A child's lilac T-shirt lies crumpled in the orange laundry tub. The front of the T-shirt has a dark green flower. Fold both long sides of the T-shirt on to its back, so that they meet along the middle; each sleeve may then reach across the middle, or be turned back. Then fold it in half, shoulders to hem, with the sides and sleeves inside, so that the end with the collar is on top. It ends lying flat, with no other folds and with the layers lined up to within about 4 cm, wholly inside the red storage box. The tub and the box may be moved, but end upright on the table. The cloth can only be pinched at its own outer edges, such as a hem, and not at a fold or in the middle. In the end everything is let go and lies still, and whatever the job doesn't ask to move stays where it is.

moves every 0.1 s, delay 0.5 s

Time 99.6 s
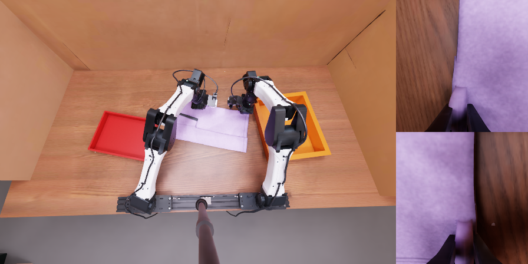C571 R560697348500600499518501598011 L510696358538591516482525405011

R498464490508500499490 L496462492
R497465485508500498490 L496451492503500498490
R497472477508500497490 L497440491506500497490
R495478475510501497490 L498432488508500496490
R492482469510501496490 L498432482510500495490
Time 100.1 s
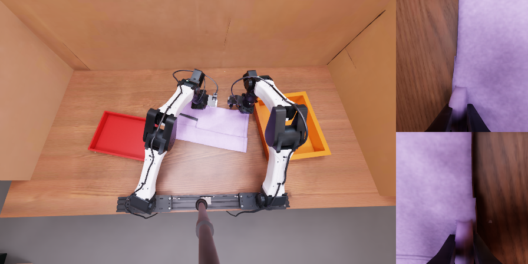C571 R560694348500600501518499598011 L509696357538591515482524405011

R492484467511501496490 L498437477511500495490
R492489464512501496490 L498446473513500495490
R493494462512501496490 L497452471515500494490
R493502459512502495490 L496461467517499494490
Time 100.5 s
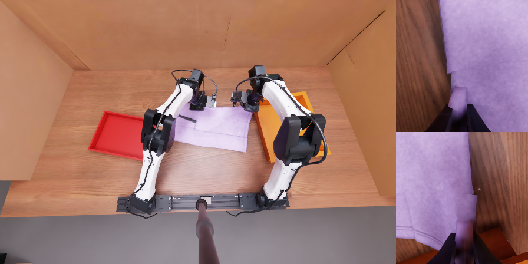C571 R561679345501599514518486597011 L507692352535593511481519404011

R494509458512502495490 L495468465518499494490
R495518457512503495490 L494478463518499494490
R496524459512503495490 L493486464519499494490
R497531462512503495490 L493495467519499494490
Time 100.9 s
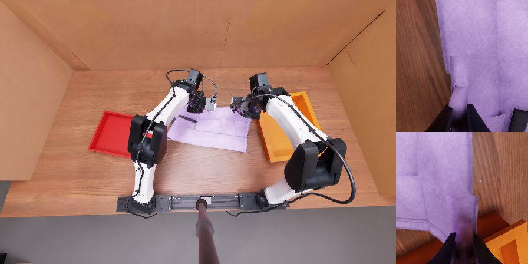C571 R558670336503595532516467593011 L505681344537591519480527406011

R499537464512503494490 L493501469518499494490
R501541467510504494490 L493507474516499495490
R503543470507504494490 L494510478514498495490
R505537478504504495490 L496505485510498496490
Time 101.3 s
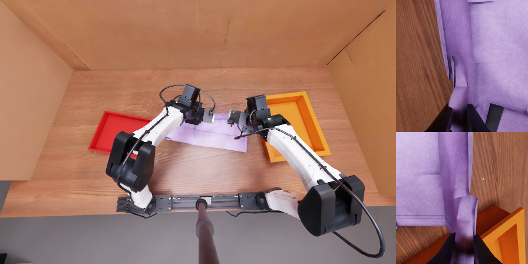C571 R555669324506586551514449584011 L504678333541584535481546413011

R506531482501504496490 L497500490507499497490
R506522488499503497529 L499491497505499496530
R505518490497502497529 L499490498503499497530
R504517491496502497520 L500488499503499497520
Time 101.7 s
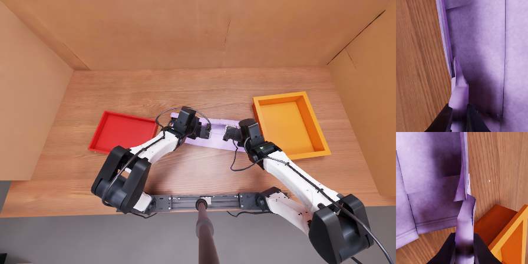C571 R553676315508574566513433573011 L502684323544574550483562424011

R503517491496501498500 L502486501503499497500
R502517491496501498500 L502486501503500496500
R502517491496501498500 L502485501503500496500
R502514492497501498500 L502486501503500496500
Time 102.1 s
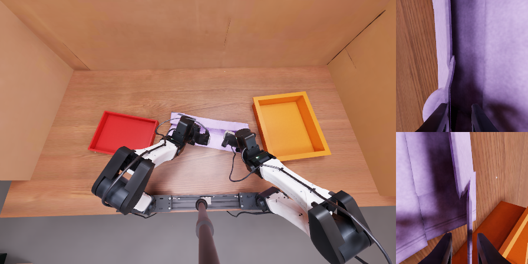C571 R553681312511570571513429569029 L501689320544571555483566427030

R502507496 L502488501503500497500
R501489498499502501500 L500479501500499498500
R501472500498504502500 L497469499498497499500
R499465506500509506500 L493467504496493498500
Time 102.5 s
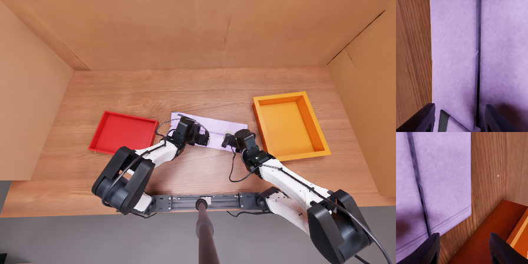C571 R553683311512570570513429569039 L501689320544571555484566427040

R494461516504514511500 L491467512497488496500
R497475513502519512500 L485480512494483497500
R499484510500522513500 L479489511491480498500
R500488510498524513500 L475491513491477498500
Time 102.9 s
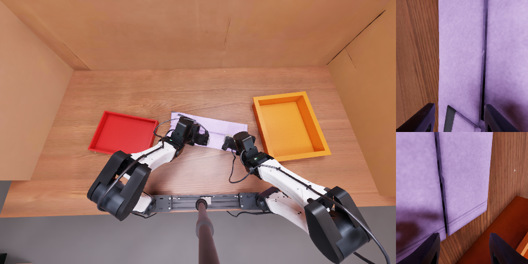C571 R555686307515575564511434574039 L500686318544571555485566426040

R501489509498525514500 L473489515492476498500
R500489510499525515500 L473489515492476498500
R501490510499526515500 L473489515492476498500
R500491509498525515500 L474489514491476498500
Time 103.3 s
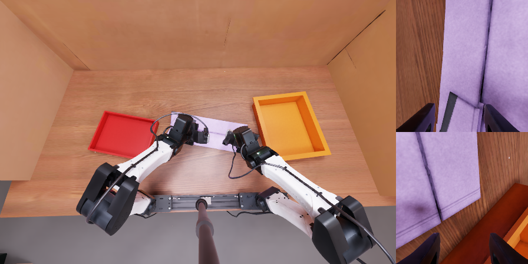C571 R555679307519578559525438574039 L497680317539576552492559419040

R499492509497525516500 L474491513491476499500
R498492509497525516500 L474493513491476499500
R497493509497525516500 L473497513490476499500
R497493508497525516500 L472501512488476500496
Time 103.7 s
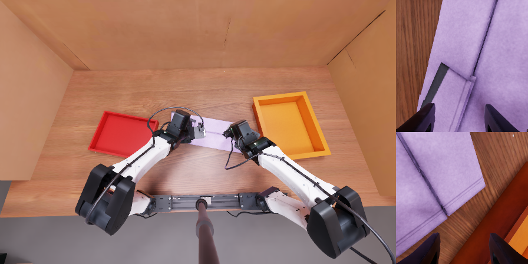C571 R556678308525584549548446569039 L490680317528583548511547412040

R497494508497525516500 L473501511488476500500
R497494508497525516500 L473501511489477500500
R497494508497525516500 L473500511489477500500
R497494507496525516500 L473501510489477500500
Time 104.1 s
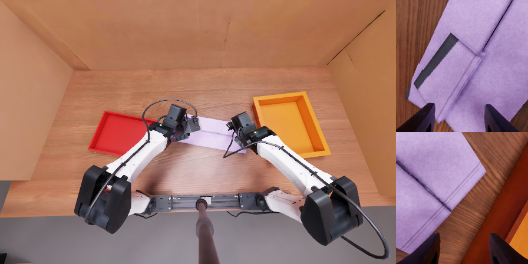C571 R558677308527589537569456557039 L483677318519589542531536412040

R497494507496525516500 L473501510489477500500
R496495508496525516500 L473502510489477500500
R496494508496525516500 L473502510488478501500
R496494507496524515500 L474502509488479501500
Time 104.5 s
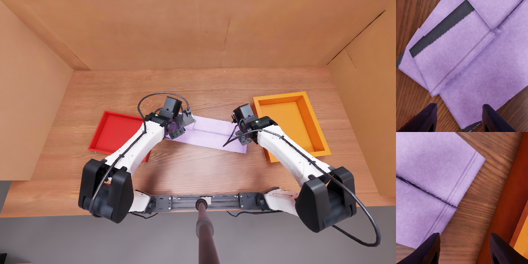C571 R559677309525594524585467540039 L475677318510594531551522417037

R496494507496522514500 L476502509490481501500
R496495507498517512500 L481502509493484500500
R496495507498515511500 L483503508494486500500
R496494505498512510500 L486503506494489500500
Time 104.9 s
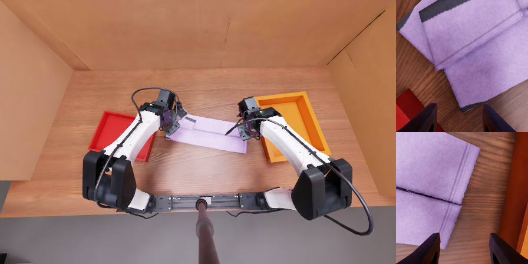C571 R560676309518597513596479518039 L467677319504598519569511428037

R496494506499511509500 L487503505494490500500
R496494506499511509500 L488503506494490500500
R497495506499509508500 L490503506495492500500
R498495507499508507500 L490504506496493500500
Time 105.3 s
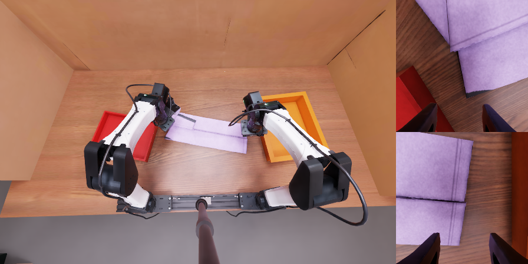C571 R561676310512599505599489499039 L461677319501600509581504441037

R498495506499508507500 L489504504495493500500
R498494506500506506500 L491504504496494499500
R497494506500504505500 L494504505497496499500
R497494506500502504500 L496503505
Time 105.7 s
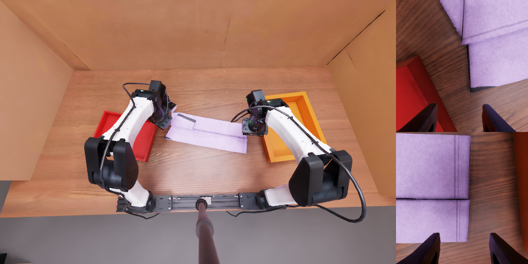C571 R560676310506600502599494488039 L458677320500600504586502449037

R498494506501502504500 L497503504
R498495506501501504500 L496504504
R498495506501501504500 L496504504
R498496505501501503500 L497503503
